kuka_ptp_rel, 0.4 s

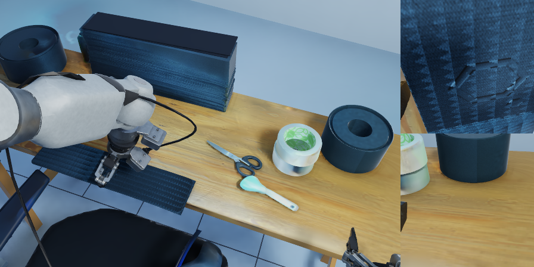R joints -66 47 23 131 52 -32 28, 541 -210 128, 96 15 -26, 15 -99 -1, 100. L joints 120 65 -48 -74 -44 20 59, 554 408 3, -1 37 -93, -100 -2 0, 98. Camera 122 -6 785, 61 24 -75, 36 -93 0

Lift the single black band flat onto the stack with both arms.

R: PTP_REL {A1 0.21, A2 -0.13, A3 -1.50, A4 0.13, A5 -2.11, A6 0.58, A7 -0.07}
L: PTP_REL {A1 -0.35, A2 0.02, A3 0.09, A4 0.02, A5 0.06, A6 -0.19, A7 0.44}
L: GRIP(100.4)
